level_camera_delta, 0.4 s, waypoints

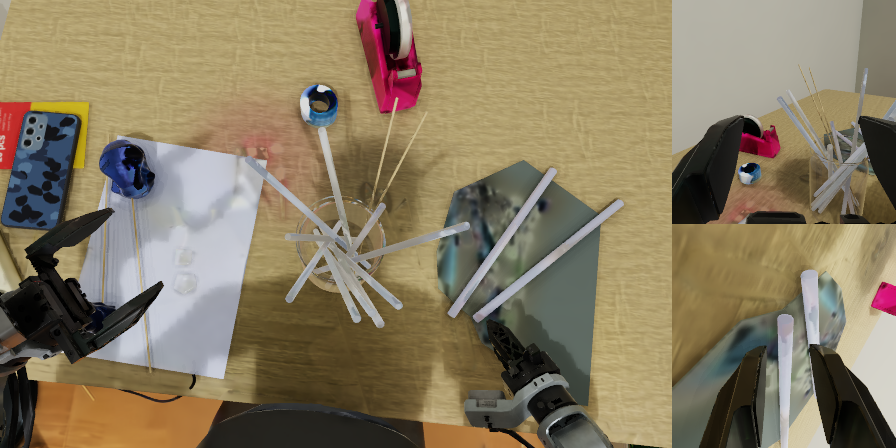R 239 667 -8, -28 65 70, -38 -75 54, 25. L -158 421 59, 81 -16 56, 57 7 -82, 70. Camera 701, 4 98 20, 100 -4 0

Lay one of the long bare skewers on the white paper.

R509464478499502508501 L543484534501500490487
